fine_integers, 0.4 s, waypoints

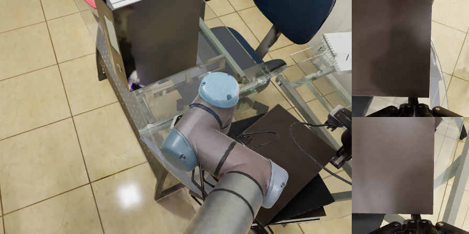R 347 -526 85, 0 1 -100, 31 -95 -1, 0. L 495 -209 87, 0 0 -100, -32 95 0, 0. Camera 204 -3 871, 48 -19 -86, -38 -92 -1
34713,-52650,8522,-30945,-4940,28,0,49482,-20950,8684,5053,-30966,-50,0

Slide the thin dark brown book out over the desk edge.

37683,-53029,8531,-30492,-7238,46,1,47509,-19439,8604,7229,-30140,70,18
